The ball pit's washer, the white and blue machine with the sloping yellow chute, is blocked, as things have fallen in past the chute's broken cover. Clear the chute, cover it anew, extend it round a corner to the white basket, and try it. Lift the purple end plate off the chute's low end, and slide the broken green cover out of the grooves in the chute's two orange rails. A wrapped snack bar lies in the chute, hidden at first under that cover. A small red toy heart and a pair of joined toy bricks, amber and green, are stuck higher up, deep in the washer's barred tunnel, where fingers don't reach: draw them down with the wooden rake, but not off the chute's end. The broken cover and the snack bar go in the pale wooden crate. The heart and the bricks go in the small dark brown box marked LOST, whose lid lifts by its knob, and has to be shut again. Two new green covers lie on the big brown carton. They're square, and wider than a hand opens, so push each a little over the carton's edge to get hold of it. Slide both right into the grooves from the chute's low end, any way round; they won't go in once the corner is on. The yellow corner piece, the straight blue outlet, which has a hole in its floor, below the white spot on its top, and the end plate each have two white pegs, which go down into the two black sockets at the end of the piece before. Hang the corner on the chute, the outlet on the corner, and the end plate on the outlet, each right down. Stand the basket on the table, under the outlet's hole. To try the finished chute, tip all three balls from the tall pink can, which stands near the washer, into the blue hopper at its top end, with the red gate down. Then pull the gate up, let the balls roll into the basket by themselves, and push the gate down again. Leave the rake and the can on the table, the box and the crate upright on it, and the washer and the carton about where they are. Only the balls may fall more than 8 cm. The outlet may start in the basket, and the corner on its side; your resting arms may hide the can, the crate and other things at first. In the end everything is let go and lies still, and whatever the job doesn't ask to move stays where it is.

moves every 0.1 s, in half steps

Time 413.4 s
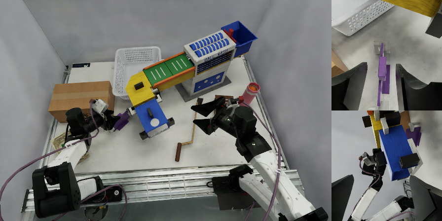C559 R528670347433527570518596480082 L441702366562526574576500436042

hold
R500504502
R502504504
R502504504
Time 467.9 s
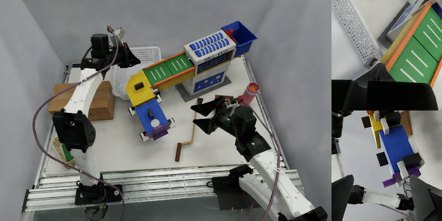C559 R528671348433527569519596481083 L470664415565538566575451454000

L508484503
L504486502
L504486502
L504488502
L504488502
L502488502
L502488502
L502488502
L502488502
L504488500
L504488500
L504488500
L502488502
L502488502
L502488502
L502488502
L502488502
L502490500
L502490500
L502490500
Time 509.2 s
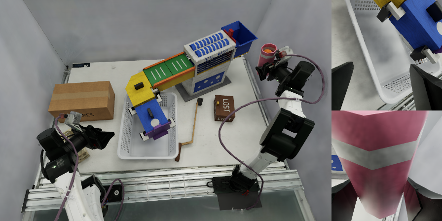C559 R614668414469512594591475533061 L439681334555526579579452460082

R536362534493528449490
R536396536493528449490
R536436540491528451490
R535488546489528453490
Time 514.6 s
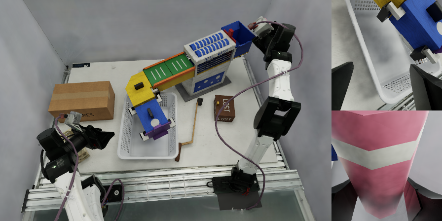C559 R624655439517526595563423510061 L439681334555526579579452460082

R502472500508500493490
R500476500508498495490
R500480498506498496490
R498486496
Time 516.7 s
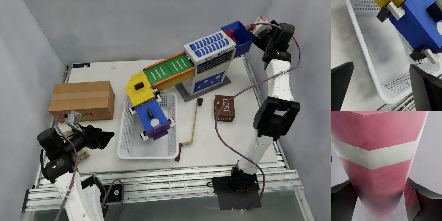C559 R625653440519523595552415510061 L439681334555526579579452460082

R503468492488500465490
R504468492488502465490
R504470494488502465490
R504476494486502465490
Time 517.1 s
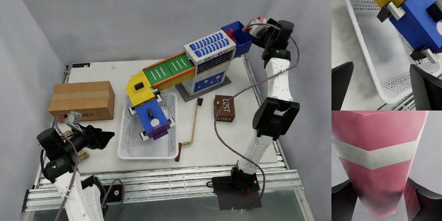C559 R625648439523523594538408513061 L439681334555526579579452460082

R504484496484502465490
R504488496486502469490
R506492498486502471490
R504494498487502477490
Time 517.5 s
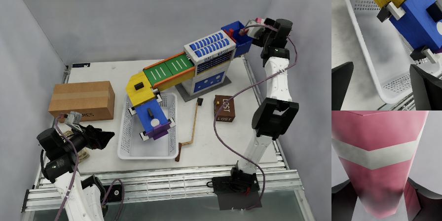C559 R625646439527524593524404518061 L439681334555526579579452460082

R502494500489502481490
R500494500491502485490
R498492502493502488490
R498494502493502488490
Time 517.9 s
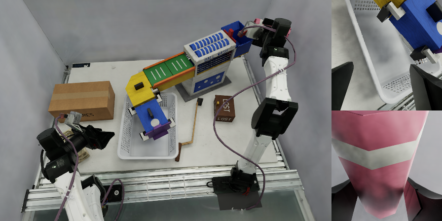C559 R625645439529524593516403520061 L439681334555526579579452460082

R500494502493502490490
R500496502493502490490
R500494502493502490490
R498494500493502488490
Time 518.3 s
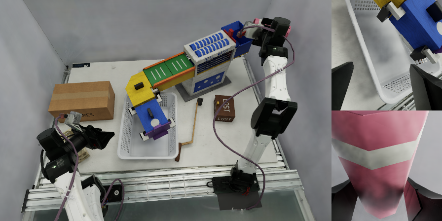C559 R625644439531524592511403522061 L439681334555526579579452460082

R498494502493500488490
R498494502493500488490
R498494502493500490490
R498492500493502490490
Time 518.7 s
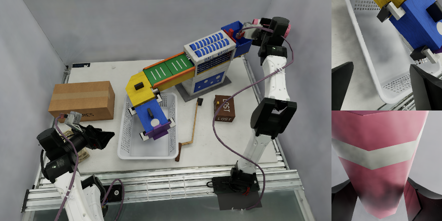C559 R625643439532524592506403524061 L439681334555526579579452460082

R498492502493502490490
R498494502493502488490
R498496502493502488490
R498496502491502487490
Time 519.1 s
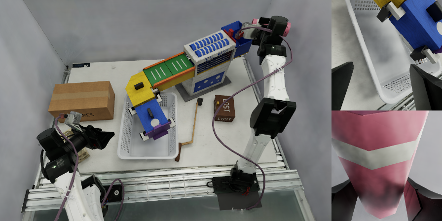C559 R624642439533524591501403525061 L439681334555526579579452460082

R498496502493502490490
R498494502493502490490
R498494502493502490490
R496492502493502490490
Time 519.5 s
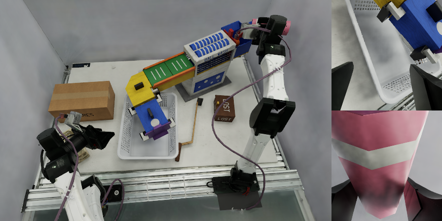C559 R624640440535523591496404527061 L439681334555526579579452460082

R496494502491500489490
R496500502491500489490
R498508502487502489490
R498514504487502489490
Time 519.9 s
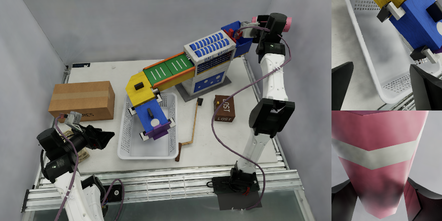C559 R623636440536521591489404526061 L439681334555526579579452460082

R498514504487502489490
R496514504487502489490
R498514504487502489490
R498512504487502489490
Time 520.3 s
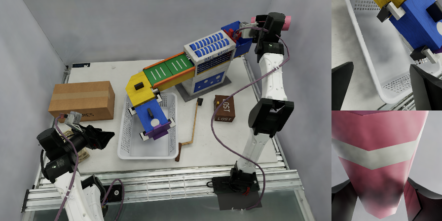C559 R622636440537520591485405528061 L439681334555526579579452460082

R498512504487502489490
R498512502487502491490
R498512502487502491490
R498514502487502491490
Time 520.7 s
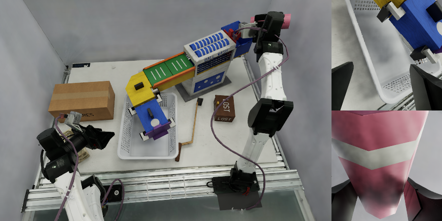C559 R622634440538520590480407529061 L439681334555526579579452460082

R498516504487502491490
R500520504486502495490
R500520504488502497490
R502522502488502499490
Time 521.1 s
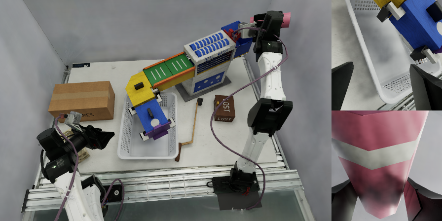C559 R621633440539519590476408530061 L439681334555526579579452460082

R502522502488502499490
R500522502490502501490
R500522502490502501490
R500522502490500501490
R500522502490500501490
R500522502490500501490
R500522502490500501490
R500522502490500501490
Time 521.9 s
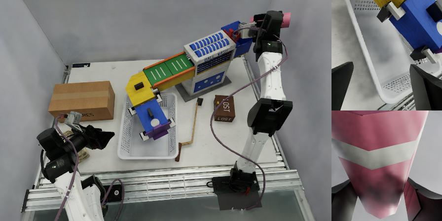C559 R621633440540520590475408531061 L439681334555526579579452460082

R500522502490500501490
R500522502492500501490
R500516502494500502490
R500510502
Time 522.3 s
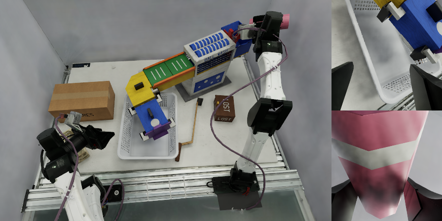C559 R621635440540523589476409534061 L439681334555526579579452460082

R500506502
R500504502
hold
hold
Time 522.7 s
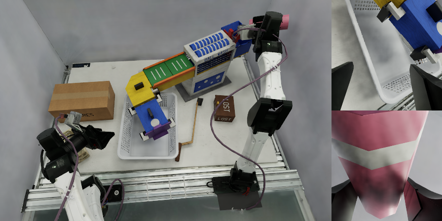C559 R621636440540523589476409535061 L439681334555526579579452460082

hold
R506504498503502508490
R514508497505502516490
R518514495510502531490
R516518495513500541490
R520520495515500547490
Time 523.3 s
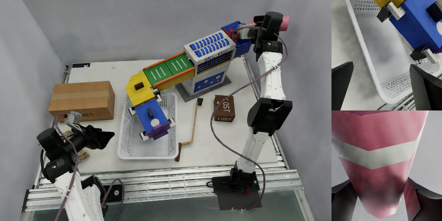C559 R621637440538525589485406532061 L439681334555526579579452460082

R524520494517500549490
R525520492517500551490
R521520491519500553490
R517520491519498555490
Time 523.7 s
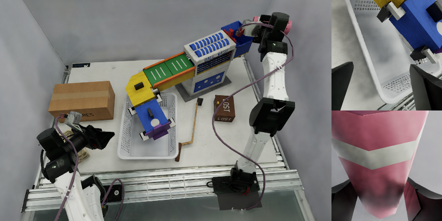C559 R625640440533526591505403525061 L439681334555526579579452460082

R511522489519498555490
R505520484519498555490
R499518480520498557490
R496498474524498558490
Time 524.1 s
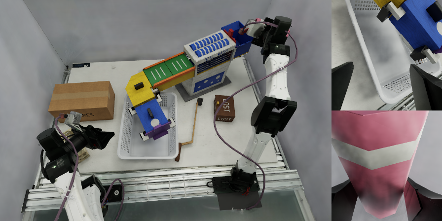C559 R626649440527531591528407523061 L439681334555526579579452460082

R492474467531498556490
R492454463535500554490
R492448463537500554490
R487458457533496556490
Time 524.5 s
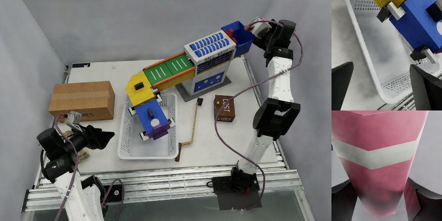C559 R625651437521529593550415515061 L439681334555526579579452460082

R483472449529492556490
R480486439524486558490
R476488432522482558490
R472486430522480558490
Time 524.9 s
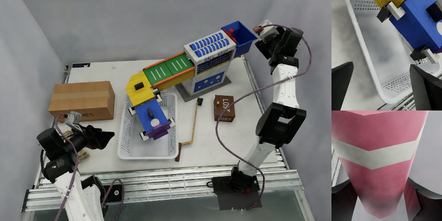C559 R624655429511529595570430513061 L439681334555526579579452460082

R468486430522478558490
R464488432522478558490
R460494433522476558490
R459514445521478553490
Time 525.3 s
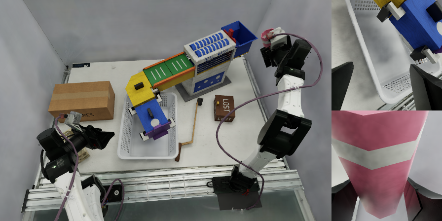C559 R621659420498525597585450515061 L439681334555526579579452460082

R461534455519478547490
R462548466517480543490
R464556470517480541490
R468552470518482539490
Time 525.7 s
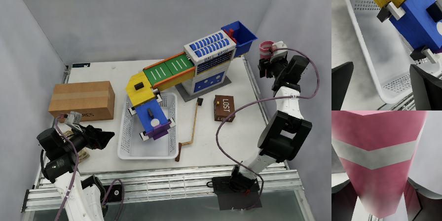C559 R617673415487521597593469520061 L439681334555526579579452460082

R470546468520482537490
R472544470520482535490
R472552470520482535490
R474562472516482535490
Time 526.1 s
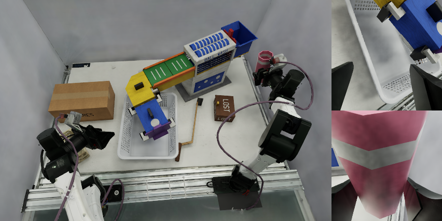C559 R614682411478512597596483523061 L439681334555526579579452460082

R477580479512486531490
R481586481508488527490
R485580485509490521490
R487576485509490519490
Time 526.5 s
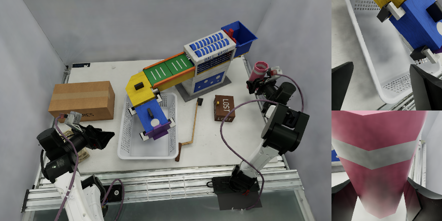C559 R611696410473508596596495528061 L439681334555526579579452460082

R489576483509492517490
R491556481509494513490
R493554482507494508490
R495548484508496504490
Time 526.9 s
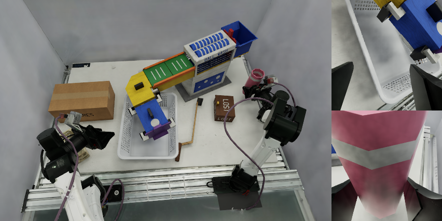C559 R610707410470504595595499530061 L439681334555526579579452460082

R497552484506498502490
R497560482
R495546480
R497534482
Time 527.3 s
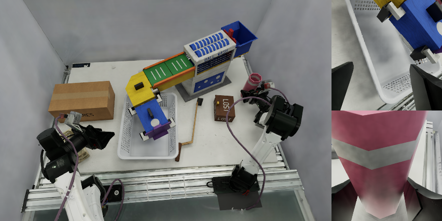C559 R610715410470502595595498530061 L439681334555526579579452460082

R497526482
R497530482
R495536482498498506490
R497530482498498506490
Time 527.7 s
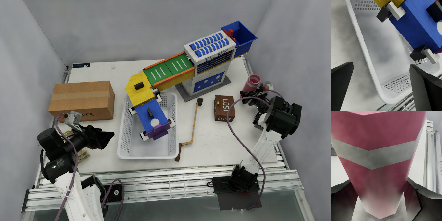C559 R610718410470501595595497530061 L439681334555526579579452460082

R497526482498498506490
R497522484
R497520484
R497524484498498506490
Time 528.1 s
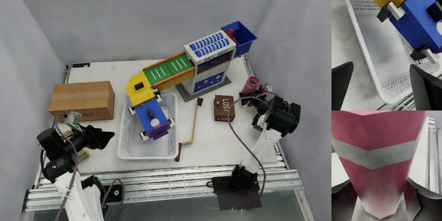C559 R610720410470501595595497530061 L439681334555526579579452460082

R499524484
R497518484
R499512484
R499506486
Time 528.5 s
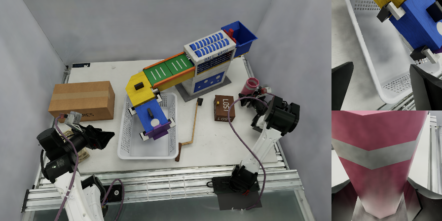C559 R610722410469501595595498531061 L439681334555526579579452460082

R499506486
R501508486
R499508486496500506490
R499508486
R501508486
R499508486
R499508486
R499508486
R501508486
R499508486
R499508486
R499508486
R499508486
R499508486
R499506486
R499506490
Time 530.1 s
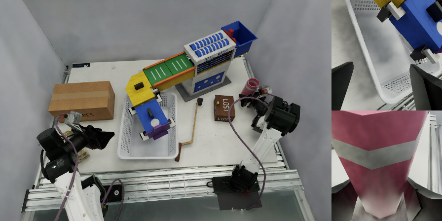C559 R610722409470501595595499530061 L439681334555526579579452460083

R499506492
R496506494
R496506496
R496506496
R496506496
R496506496
R496506496498500502523
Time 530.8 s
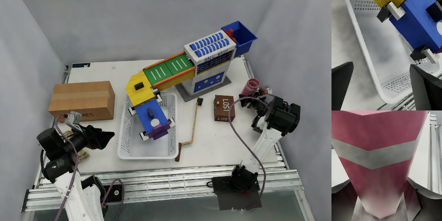C559 R610722409470501595595499530061 L439681334555526579579452460083

R496506496498500502523
R498506496498500502522
hold
hold
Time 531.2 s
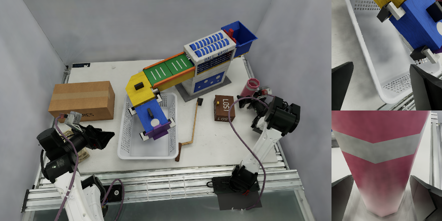C559 R609723408470501595595500530083 L439681334555526579579452460083

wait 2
R507492482
R512484467
R517472449
R519452445
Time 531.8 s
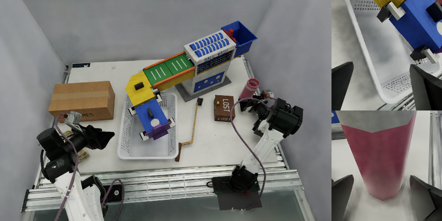C559 R612724402471503596596503529083 L439681334555526579579452460083

R520428437506496494500
R519422429504496494500
R514404445502494496500
R508390466500494498500
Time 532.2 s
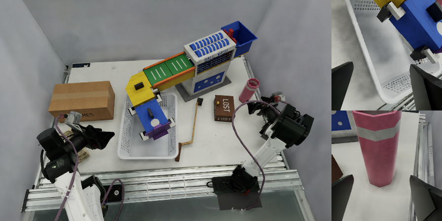C559 R616711393472500596596499528083 L439681334555526579579452460083

R492374496498492498500
R481370511494492498500
R479366523492492497460
R472368526488492497460
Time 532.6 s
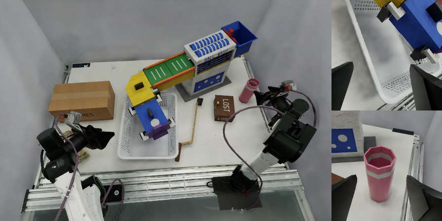C559 R616688393469499595595495531059 L439681334555526579579452460083

R458378531484488497462
R450388533482486497490
R443400546478482497494
R436410558478478499500
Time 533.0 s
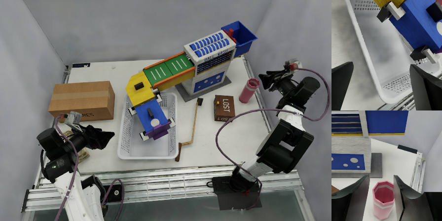C559 R609666399461502592592492539036 L439681334555526579579452460083

R431426576478476499500
R430442590478476499500
R433466602478484501500
R435474606480490503500
